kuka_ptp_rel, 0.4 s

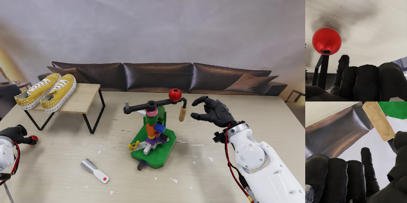R joints -87 -62 80 -86 -22 -21 -3, 528 -173 215, 24 96 -17, -97 24 0, 41, tips -50 -118 198, -29 -167 200, -42 -128 96, -29 -131 86, -8 -124 83. L joints 42 -26 3 -60 -19 20 26, 502 572 38, 41 -28 -87, 57 82 0, 62, tips -37 111 205, -23 186 194, -28 134 93, -16 135 89, 2 128 78. Camera 83 -17 686, 72 1 -69, 1 -100 -1

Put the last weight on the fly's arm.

R: GRIP(43.5)
L: PTP_REL {A1 1.07, A2 -2.70, A3 -0.81, A4 2.31, A5 -1.97, A6 1.68, A7 0.77}
L: GRIP(57.8)
L: SET_thumb({thumb_x 2.5, thumb_y 2.2, thumb_z 0.1})
L: SET_index({index_x 1.7, index_y -2.2, index_z -0.6})
